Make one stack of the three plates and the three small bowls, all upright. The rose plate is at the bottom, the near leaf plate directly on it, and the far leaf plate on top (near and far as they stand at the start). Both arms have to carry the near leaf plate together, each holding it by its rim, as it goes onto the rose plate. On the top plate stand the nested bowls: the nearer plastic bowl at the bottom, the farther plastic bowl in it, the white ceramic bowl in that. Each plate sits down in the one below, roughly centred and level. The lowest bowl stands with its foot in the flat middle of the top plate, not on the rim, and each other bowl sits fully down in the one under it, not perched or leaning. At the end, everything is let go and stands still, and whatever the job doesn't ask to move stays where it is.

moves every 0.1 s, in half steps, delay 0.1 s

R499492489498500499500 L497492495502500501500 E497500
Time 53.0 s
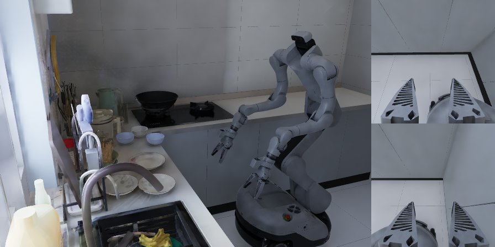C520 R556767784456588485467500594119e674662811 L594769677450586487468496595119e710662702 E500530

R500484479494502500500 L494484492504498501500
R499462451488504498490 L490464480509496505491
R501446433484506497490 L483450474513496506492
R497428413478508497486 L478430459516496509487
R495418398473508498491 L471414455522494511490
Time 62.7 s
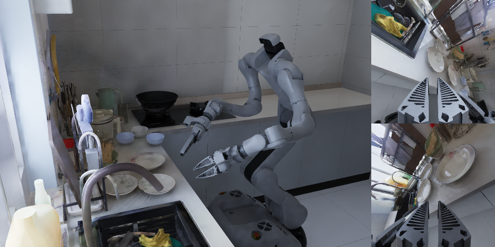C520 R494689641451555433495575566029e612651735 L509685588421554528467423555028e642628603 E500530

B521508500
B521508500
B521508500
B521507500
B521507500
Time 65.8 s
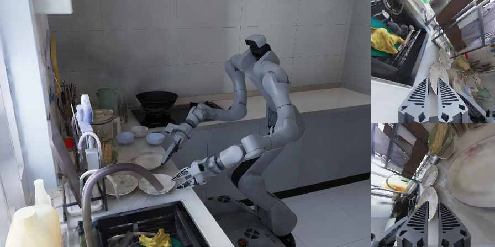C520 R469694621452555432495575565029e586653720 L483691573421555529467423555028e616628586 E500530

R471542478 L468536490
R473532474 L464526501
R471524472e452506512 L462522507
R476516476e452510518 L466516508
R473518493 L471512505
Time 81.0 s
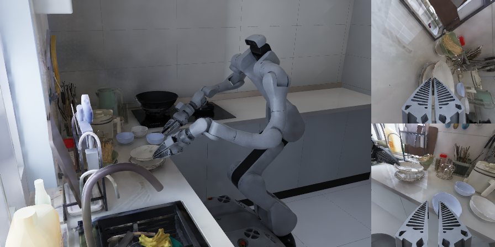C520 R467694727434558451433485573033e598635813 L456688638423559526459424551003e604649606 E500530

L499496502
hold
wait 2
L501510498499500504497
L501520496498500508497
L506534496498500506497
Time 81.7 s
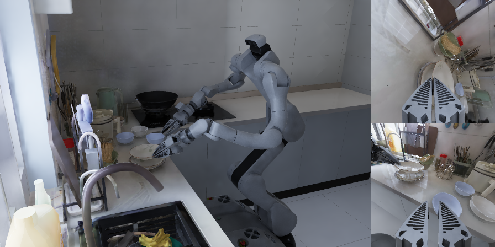C520 R467694727434558451433485573033e598635813 L456688639422557526461423551003e605649606 E500530

L506540496
L506538496
L503532497
L501516498498500499514
L503504499498500499510
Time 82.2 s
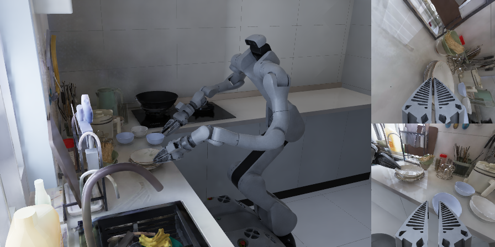C520 R467694727434558451433485573033e598635813 L456695638421555526463422551004e608650606 E500530

L507498492498500499508
L512496483
L516494476
L520494477
L521498480498502499487
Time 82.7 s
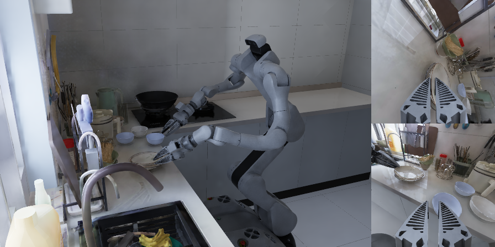C520 R467694727434558451433485573033e598635813 L458692635420554525463422551013e610649605 E500530

L521500481498502499487
L513504492
L507506498
L506506502
L505506504
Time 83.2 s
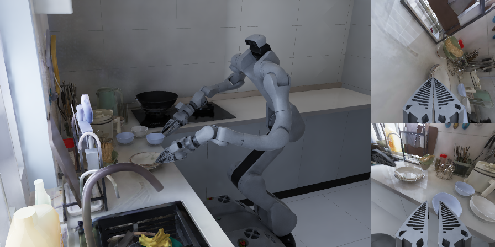C520 R467694727434558451433485573033e598635813 L460691631420554525464422551000e612648603 E500530

L505506504
L504506501
L504504501
L502504501
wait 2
L496506505500502494500
L492510512502504488500
L486506512502502494500
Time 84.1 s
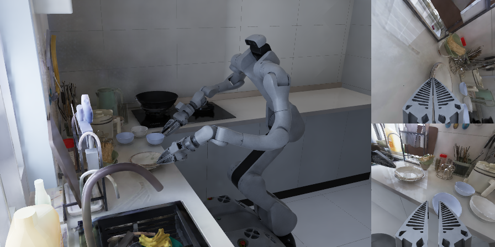C520 R467694727434558451433485572033e598635813 L461694633423557527461424552000e611648603 E500530

L484508510
L488514511
L487512508
L489504503
L492496499
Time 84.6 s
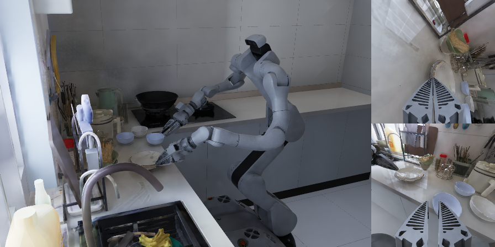C520 R467694727434558451433485572033e598635813 L459697636424559528460424552000e607648604 E500530

L502494486
L510496476
L510498482
L505498497
L499496502
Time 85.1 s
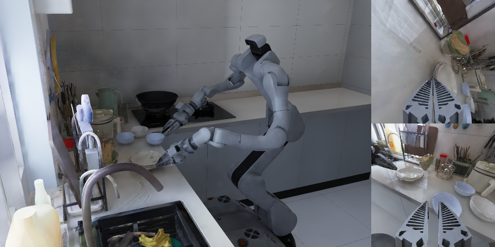C520 R467694727434558451433485572033e598635813 L460697632424559527460424552000e609647603 E500530

L499496502
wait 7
R493508496 L505494491
R486518491502500501500 L512490483
R472522489 L536480478
R465526484 L558474477
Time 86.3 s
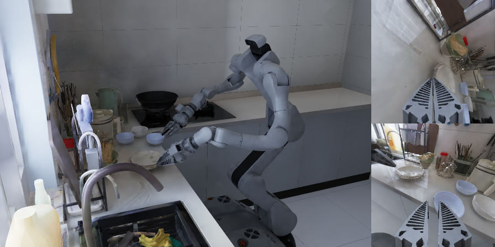C520 R466698725435559451432485572033e596636812 L462694630423558527461423551000e612647602 E500530

R466520487 L587470492
R470514490 L609468508
R481504494 L605476515
R488494498 L590482514e585468492
R494494500 L562490510e559464486
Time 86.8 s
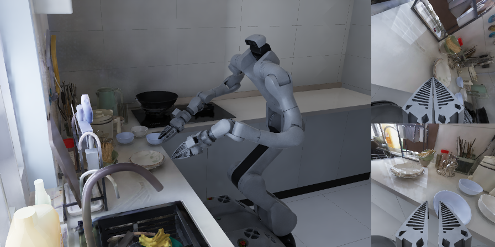C520 R461703722435558452433485572033e591640810 L483684629423557527461423551000e630644601 E500530

R496496501 L539498502
R496496501 L519500500
R497498501 L504502499
hold
hold
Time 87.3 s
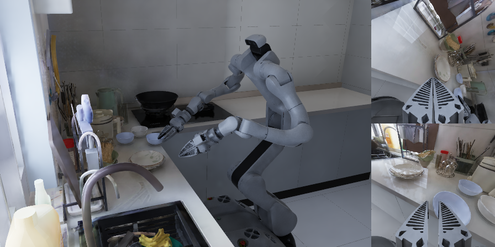C520 R461703722434558452433484572033e591640810 L490683630424558528461424552000e638639600 E500530

hold
hold
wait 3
R500500500500500500467
R500498500500500500467
R500500500500500500487
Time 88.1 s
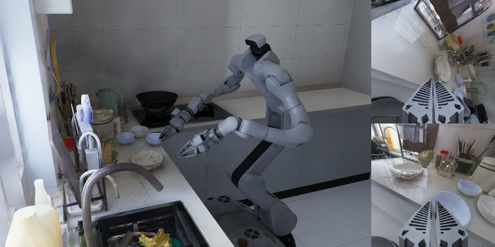C520 R461702723434558452433484572009e591640810 L490683630423558527461424552000e638640600 E500530

hold
hold
hold
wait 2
R501486496
R503474490
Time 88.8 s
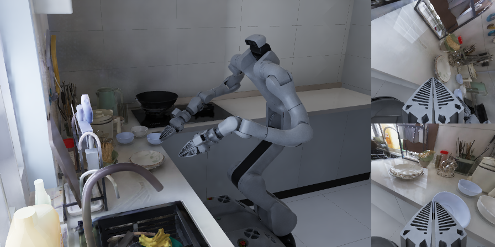C520 R461702722434558452433484572004e591640810 L490683630423558527461424552000e638640600 E500530

R507444477500496500497
R512422468
R510422436500492500498
R505430407500488500498
R491452379499484502498
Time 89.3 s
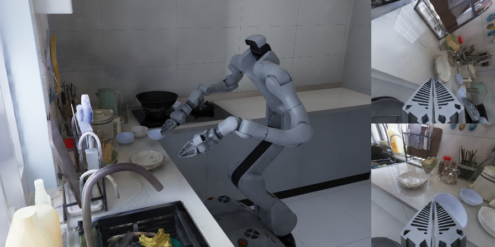C520 R463688713437559449430485570003e585641809 L490683630423558527461424552000e638640600 E500530

R480474365501482504498
R470478366501482504498e397544427
R465476369498482506498e403542416
R467478380496486505498
R471480396497488503498
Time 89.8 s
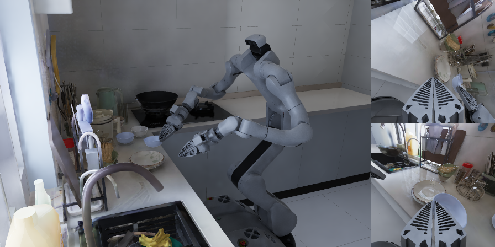C520 R462687679446559440419485557003e563650796 L490683630423558527461424552000e638640600 E500530

R479484428499492502498
R483486455499494502498
R492492479
R494494494
R499496497
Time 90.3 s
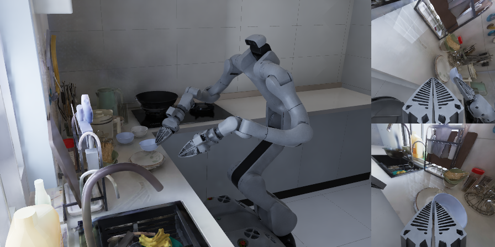C520 R459685665450558436416484552003e553653785 L490683630423558527461424552000e638640600 E500530

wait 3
R499500483501500503498
R499502470504500506498
R494506441509502511498
R490506415514502515498
R488514419510500514498
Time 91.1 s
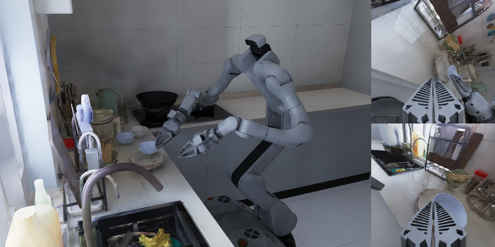C520 R459687659447559439417479551003e551654780 L490683630423558527461424552000e638640600 E500530

R484522434506500513498
R490538467503500505498
R493540489
R498538499
R504534501
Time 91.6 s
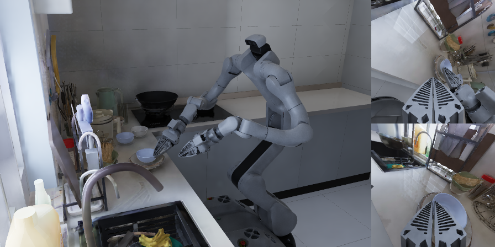C520 R457695646443558442419469550003e548656769 L490683630423558527460424552000e638640600 E500530

R502518501500500500518
R502510501500500500518
R504506501500500500514
R504506501
R504504501
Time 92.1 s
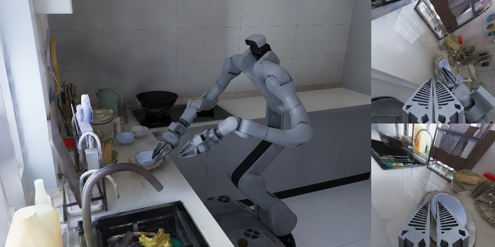C520 R457698646443558442419469550018e549657769 L490683630423558527460424552000e638640600 E500530

R502504501
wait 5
R504488506
R509476511
R513456525
R515442537499504497500
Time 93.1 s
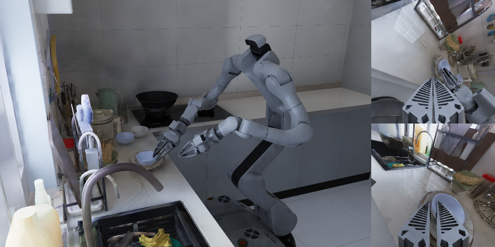C520 R459695647443558442419469549018e550656771 L490683630423558527460424552000e638640600 E500530

R497456549499506497500
R482478557497506497500
R462494584497508495500
R453500605496508494500
R447504617497510495506
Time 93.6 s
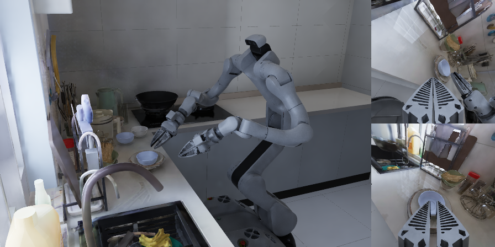C520 R453686664440557444422472556018e551654780 L490683630423558527460424552000e638640600 E500530

R446510621497510495506
R445510623496510494507
R445510623496510494505
R445512623496510494506
R445510623496510494505
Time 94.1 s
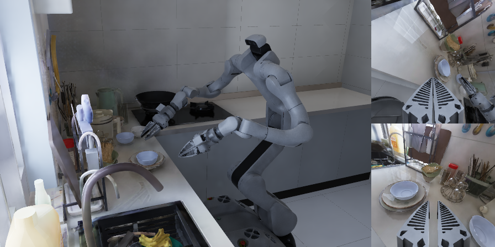C520 R436686695437557447426478564026e555647796 L490683630423558527460424552000e638640600 E500530

R443512623496510492506e514484528
R444512621496510494505e509488518
R449520605497510497500
R458530591497508495500
R470522562497504497500
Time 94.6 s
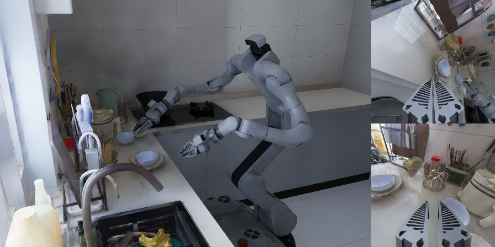C520 R422689724435558451431483571032e558643803 L490683630423558527460424552000e638640600 E500530

R479514537
R490506518
R496500505
hold
hold
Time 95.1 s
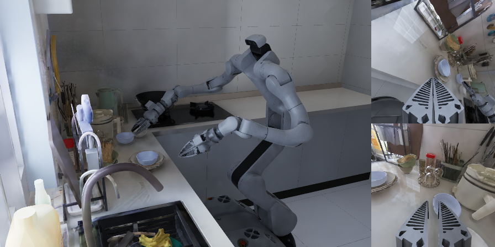C520 R419692731435558451432484572032e557642803 L490683630423558527460424552000e638640600 E500530

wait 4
R490506497500502500500
R482514492
R473526485
R468530481
R472522483
R475514486
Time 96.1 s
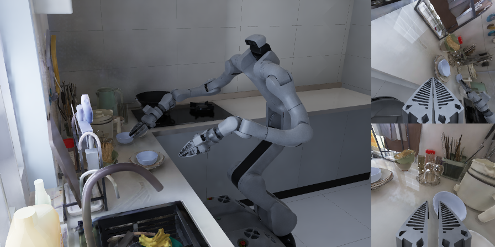C520 R415700728435559452432484572032e554645799 L490683630423558527460424552000e638640600 E500530

R486506491
R493498496
hold
hold
hold
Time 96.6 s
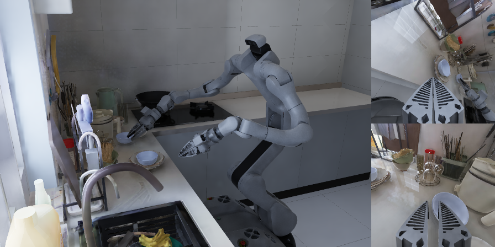C520 R412701727434558452433484572032e552646796 L490683630423558527460424552000e638640600 E500530

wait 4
R500500500500502500468
R500500500500502500468
R502500501500500500488
hold
hold
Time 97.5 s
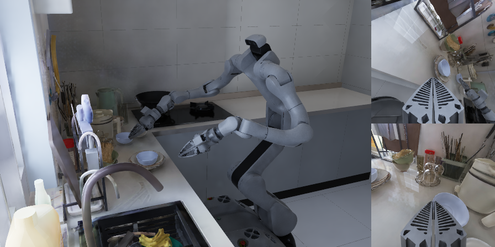C520 R412701726434558452433484572003e552646796 L490683630423558527460424552000e638640600 E500530

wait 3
R503486497
R508474494
R518440485
R526414477500498500498
R542410448500492500498
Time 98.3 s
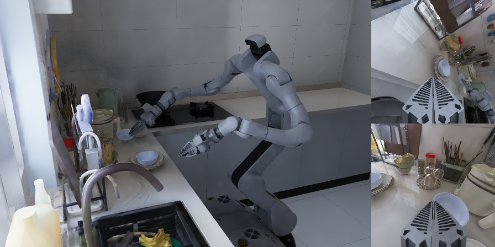C520 R415692724434557451433484573003e552645798 L490683630423558527460424552000e638640600 E500530

R553420427502490501498
R560450400502488501498
R562476379500486500498
R566492368498484499498
R561490369497484501498
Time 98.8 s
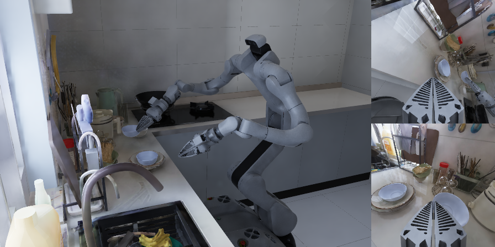C520 R430680701440559446426484565003e550645796 L490683630423558527460424552000e638640600 E500530

R559490370499486502498e488534439
R556488371499486504498e487534431
R551488380497486501498
R544488397497490501498
R525488428499494504498
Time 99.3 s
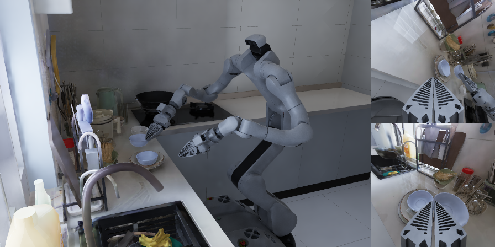C520 R446681670447559438418485555003e548651784 L490683630423558527460424552000e638640600 E500530

R517490453497494501498
R504492480
R500496494
hold
hold
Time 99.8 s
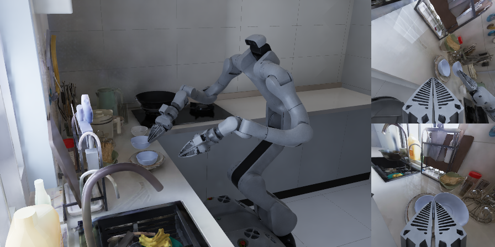C520 R449680662449557436417485553003e547653779 L490683630423558527460424552000e638640600 E500530

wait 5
R506502487
R512504475
R527504450
R540506429
R537520432
R525534447
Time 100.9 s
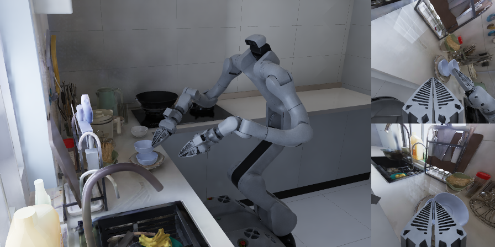C520 R456683651449558436416484552003e548656771 L490683630423558527460424552000e638640600 E500530

R511542474
R501544492
R497540501
R502530501
R502516501499502502518
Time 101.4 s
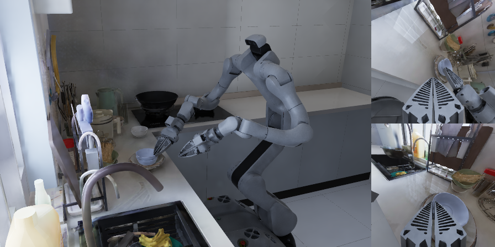C520 R458693646449558436416484553003e551658769 L490683630423558527460424552000e638640600 E500530

R502506501499500502518
R502504501500500500514
hold
hold
hold
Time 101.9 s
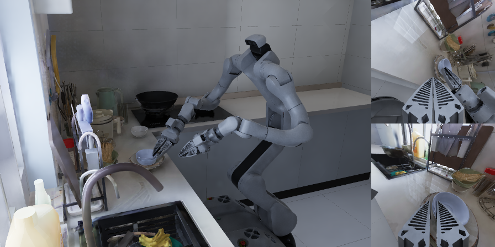C520 R458694646448557436417484553019e552658770 L490683630423558527460424552000e638640600 E500530

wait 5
R504488506
R509478511
R509462537
R511450558
R500468590501504498500
R490490615501508498500
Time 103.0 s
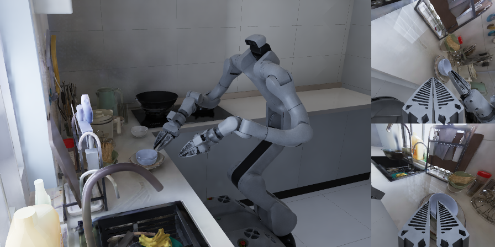C520 R459685655447556436417484554019e554656776 L490683630423558527460424552000e638640600 E500530

R486506628501508498505
R484508627501506498505
R483510629501506496505
R486510628501506496500e549470569
R487510626501506496500e554470560
